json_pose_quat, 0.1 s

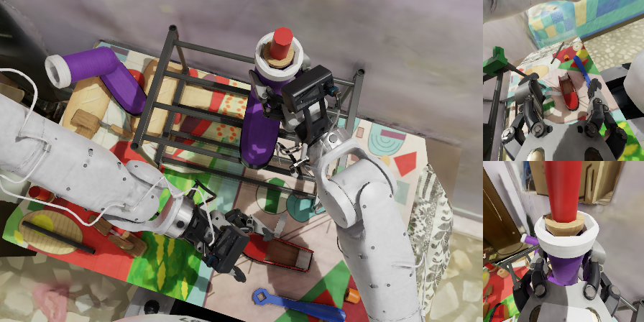R 519 38 367, 65 76 4, 76 -65 -3, 67. L 222 -33 215, -13 -92 -38, -94 23 -24, 85. Camera 221 -5 960, 21 7 -98, 30 -95 0
{"right": {"position": [0.519, 0.038, 0.367], "rotation": [0.309, -0.633, -0.280, -0.652], "gripper": 0.067}, "left": {"position": [0.222, -0.033, 0.215], "rotation": [0.371, 0.459, -0.691, 0.418], "gripper": 0.085}}

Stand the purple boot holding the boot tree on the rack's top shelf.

{"right": {"position": [0.518, 0.038, 0.361], "rotation": [0.309, -0.635, -0.281, -0.650], "gripper": 0.026}, "left": {"position": [0.223, -0.033, 0.215]}}
